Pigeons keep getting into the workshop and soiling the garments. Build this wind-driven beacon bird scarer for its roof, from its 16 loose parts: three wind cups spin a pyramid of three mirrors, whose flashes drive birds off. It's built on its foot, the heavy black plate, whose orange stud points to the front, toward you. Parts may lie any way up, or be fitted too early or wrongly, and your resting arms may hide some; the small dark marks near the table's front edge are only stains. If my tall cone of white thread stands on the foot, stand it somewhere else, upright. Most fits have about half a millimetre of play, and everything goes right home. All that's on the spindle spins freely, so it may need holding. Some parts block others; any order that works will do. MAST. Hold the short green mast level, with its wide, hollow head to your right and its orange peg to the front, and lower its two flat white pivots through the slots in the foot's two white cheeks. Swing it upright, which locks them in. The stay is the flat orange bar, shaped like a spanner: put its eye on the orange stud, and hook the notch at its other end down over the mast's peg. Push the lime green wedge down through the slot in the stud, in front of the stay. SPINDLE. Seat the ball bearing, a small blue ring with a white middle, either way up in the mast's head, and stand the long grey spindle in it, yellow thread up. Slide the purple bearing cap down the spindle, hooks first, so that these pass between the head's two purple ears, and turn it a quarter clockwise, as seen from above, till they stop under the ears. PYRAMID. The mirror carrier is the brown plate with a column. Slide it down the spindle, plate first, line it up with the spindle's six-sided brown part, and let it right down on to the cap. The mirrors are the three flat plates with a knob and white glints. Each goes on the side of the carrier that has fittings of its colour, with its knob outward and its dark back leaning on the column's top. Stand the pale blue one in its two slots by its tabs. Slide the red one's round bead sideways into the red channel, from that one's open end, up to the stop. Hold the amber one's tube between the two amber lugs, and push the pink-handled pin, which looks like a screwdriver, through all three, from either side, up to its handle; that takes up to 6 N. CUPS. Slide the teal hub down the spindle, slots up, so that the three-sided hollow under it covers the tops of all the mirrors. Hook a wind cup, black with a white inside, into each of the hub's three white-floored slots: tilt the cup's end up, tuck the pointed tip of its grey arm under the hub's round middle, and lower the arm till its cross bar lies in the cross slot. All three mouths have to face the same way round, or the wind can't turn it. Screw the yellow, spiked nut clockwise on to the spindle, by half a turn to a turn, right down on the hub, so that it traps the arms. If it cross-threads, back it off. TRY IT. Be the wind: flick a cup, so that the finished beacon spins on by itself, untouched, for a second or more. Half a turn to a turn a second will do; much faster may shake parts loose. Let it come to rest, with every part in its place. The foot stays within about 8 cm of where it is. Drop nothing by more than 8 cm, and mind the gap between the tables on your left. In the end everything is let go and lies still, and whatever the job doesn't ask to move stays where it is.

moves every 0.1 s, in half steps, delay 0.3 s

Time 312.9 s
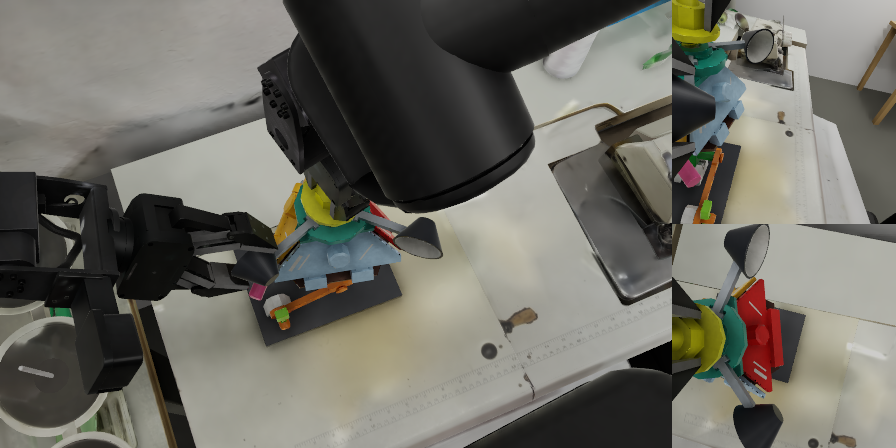C570 R495631304496600503558504419030e562533300 L478639291578561509447574458051e402568228

R501506498
R501506498
R500506500
R500506500e502514510
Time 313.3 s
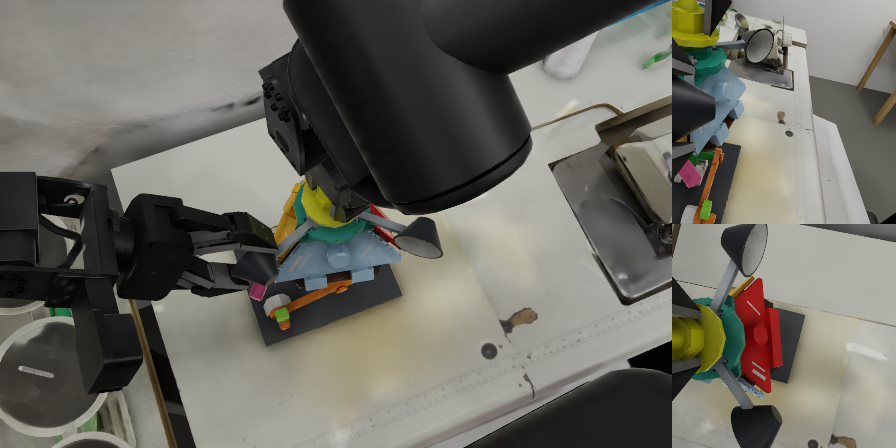C570 R495632304496600503558504419030e562534301 L478639291578561509447574458051e402568228

R500506500e502516512
R499506497
R500506500
R500506500
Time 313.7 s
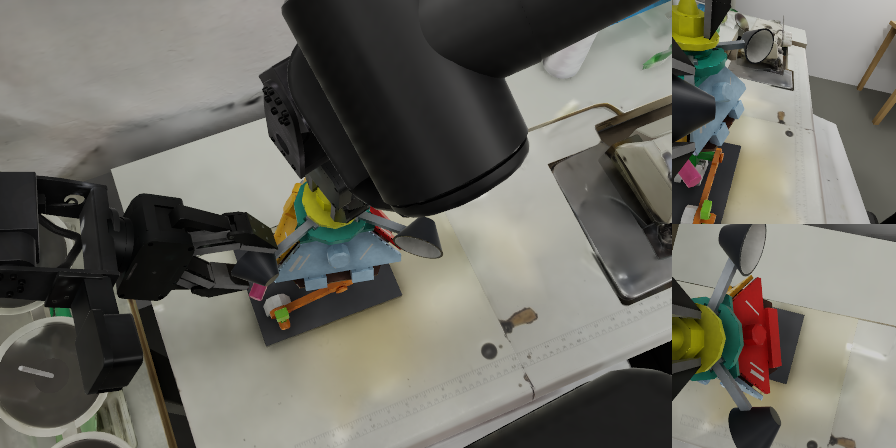C570 R495633304496600503558504419030e562536302 L478639291578561509447574458051e402568228

R500506500
R500500500
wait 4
R500500500499540502490
R500500500497582503490
R496500500495594502490
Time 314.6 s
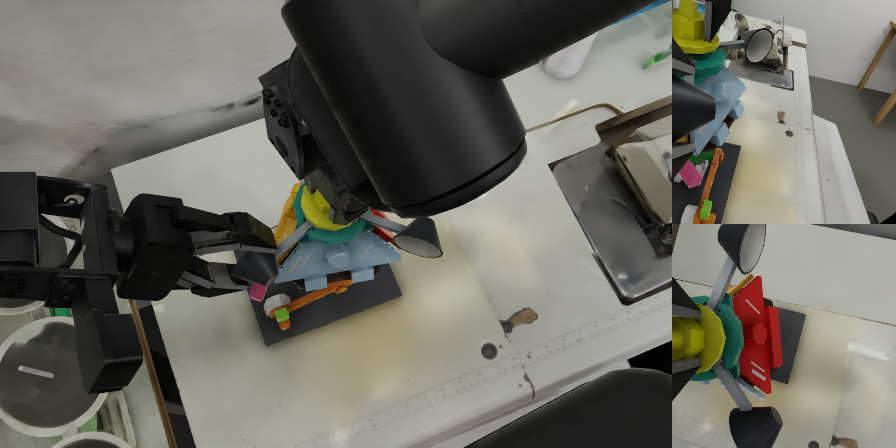C570 R495633304496600503558504419030e561537303 L478639291578561509447574458051e402568228

R497500503495600502490
R498500506497606503490
R499498508497614503490
R499498508497616503490
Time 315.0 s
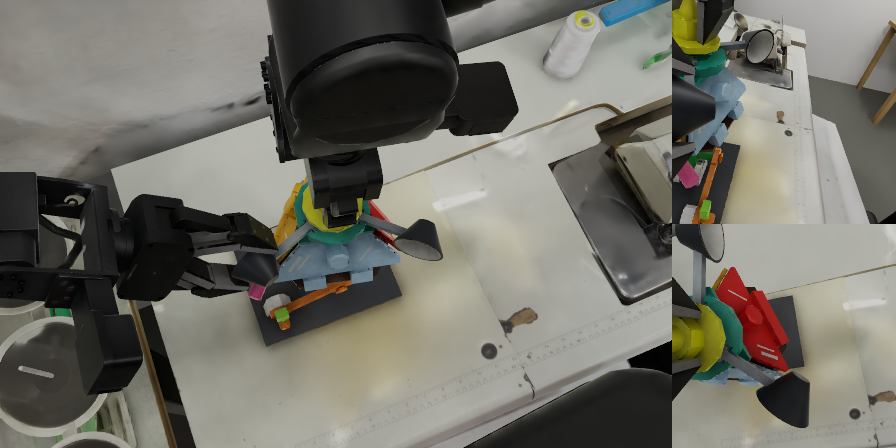C570 R495634303496600502497502400030e558536301 L478639290578561509447574458051e402568228

R500498509497614501490e532480492
R502500505497606501490e542492503
R504504502496596505490
R504502500497594503490
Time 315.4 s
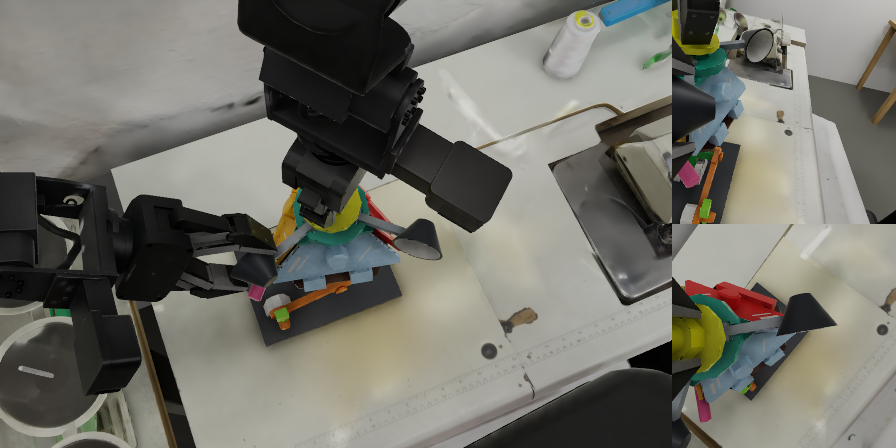C570 R495634304497600503426499433030e560530297 L478639291578561509447574458051e402568227

R504500500497594503490
R504500500497592501490e514490493
R503498497497592501490e507498499
R501498494497592503490
